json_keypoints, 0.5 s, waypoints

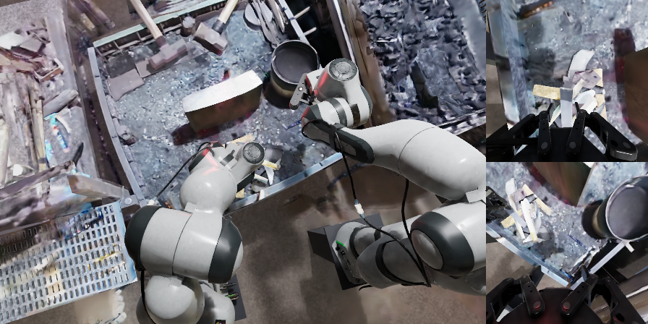R 480 -242 289, 0 0 -100, 77 -64 0, 90. L 387 56 116, 5 12 -99, 100 2 5, 52. Camera 198 92 1304, 18 -5 -98, -25 -97 0
{"right": {"points": [480.5, -241.2, 409.1, 438.4, -206.5, 289.0, 522.2, -277.0, 289.1]}, "left": {"points": [381.1, 40.9, 235.4, 422.8, 56.2, 118.3, 351.4, 55.0, 114.5]}}

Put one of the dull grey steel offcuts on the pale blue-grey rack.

{"right": {"points": [480.6, -241.6, 409.1, 438.4, -206.9, 289.0, 522.3, -277.5, 289.1]}, "left": {"points": [389.9, 38.3, 223.4, 430.8, 50.1, 105.7, 359.6, 49.9, 102.5]}}
